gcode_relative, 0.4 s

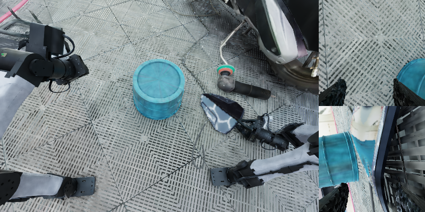R 227 -431 44, 64 67 -38, -30 -23 -93, 51. L 406 263 261, 54 -3 -84, 32 -92 23, 50. Camera 50 6 744, 39 -6 -92, -6 -100 4

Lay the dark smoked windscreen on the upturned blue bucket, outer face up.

T1 G91 G1 X20.6 Y21.3 Z-2.2 A0.0 B-0.1 C-0.4 S51.6
T2 G91 G1 X0.0 Y0.0 Z0.0 A0.0 B0.0 C0.0 S51.5
